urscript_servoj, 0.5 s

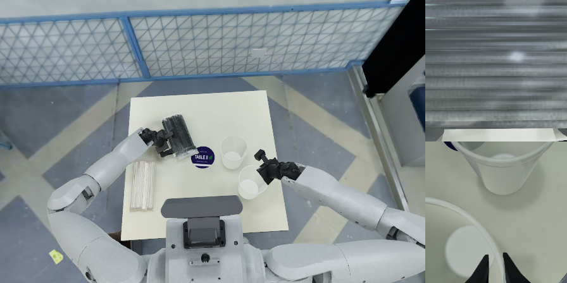R joints -43 -85 73 130 -75 -37 -6, 409 -240 195, 36 41 -84, 68 -73 -6, 12. L joints 53 48 -80 -81 28 32 40, 618 193 34, 15 -39 -91, -94 -33 -1, 89. Camera 29 -25 1386, 41 -1 -91, -5 -100 -1
servoj([-0.7561, -1.4799, 1.2809, 2.2736, -1.3138, -0.6416, -0.0975]) # right
rq_move(222) # right
servoj([0.9224, 0.8374, -1.3947, -1.4093, 0.4913, 0.5618, 0.6955]) # left
rq_move(3) # left

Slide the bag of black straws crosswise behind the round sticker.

rq_move(255) # right
servoj([0.6917, 0.7580, -1.1529, -1.5676, 0.7854, 0.9082, 0.1778]) # left
rq_move(0) # left
